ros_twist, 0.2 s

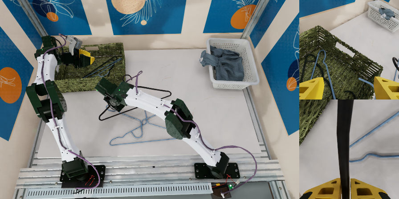R 325 174 107, 39 27 -88, -55 -70 -46, 7. L 525 292 219, 42 -82 -38, -79 -54 29, 53. Camera -167 -5 971, 50 0 -87, -2 -100 -1

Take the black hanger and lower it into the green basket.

right_twist: {linear: {x: 0.060, y: 0.063, z: 0.085}, angular: {x: 0.23, y: -0.42, z: 0.05}}
right_gripper: {position: 0.000}
left_twist: {linear: {x: -0.023, y: -0.045, z: 0.022}, angular: {x: -0.09, y: 0.22, z: -0.03}}
left_gripper: {position: 0.054}
